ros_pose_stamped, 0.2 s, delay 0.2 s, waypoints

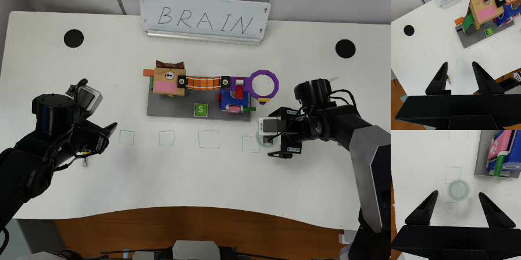R 339 -182 66, 0 43 -90, 100 0 0, 97. L 338 228 205, 51 -25 -83, -44 -90 0, 60. Camera 195 14 951, 17 1 -99, 3 -100 0
right_pose: {position: {x: 0.3395, y: -0.1823, z: 0.0664}, orientation: {x: -0.690, y: -0.690, z: -0.155, w: 0.156}}
right_gripper: {position: 0.0966}
left_pose: {position: {x: 0.3384, y: 0.2277, z: 0.2052}, orientation: {x: 0.932, y: -0.213, z: 0.287, w: 0.068}}
left_gripper: {position: 0.0595}

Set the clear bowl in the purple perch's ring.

right_pose: {position: {x: 0.3414, y: -0.1782, z: 0.0404}, orientation: {x: -0.690, y: -0.690, z: -0.155, w: 0.155}}
right_gripper: {position: 0.0851}
left_pose: {position: {x: 0.3394, y: 0.2289, z: 0.2061}, orientation: {x: 0.931, y: -0.216, z: 0.287, w: 0.069}}
left_gripper: {position: 0.0601}
